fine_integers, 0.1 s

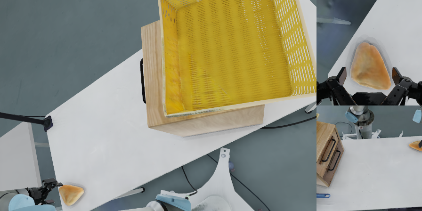R 106 634 70, 0 -1 -100, 92 -40 0, 88. Camera 350 -251 887, 20 43 -88, 9 -90 -42
10596,63357,7014,26238,17178,-69,8780

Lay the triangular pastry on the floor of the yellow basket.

10554,63361,6842,26243,17200,-52,8807
